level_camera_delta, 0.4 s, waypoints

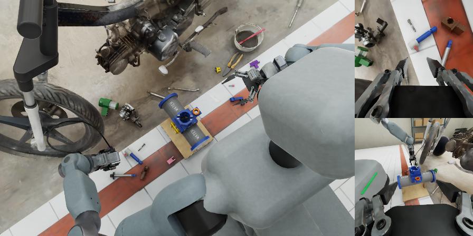R 199 1073 374, -86 35 -37, -39 1 92, 100. L -280 1317 151, 31 93 22, 29 13 -95, 49. Camera 1376, 0 97 25, 100 0 0

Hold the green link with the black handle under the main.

R500500500500500500501 L353539452492521545501
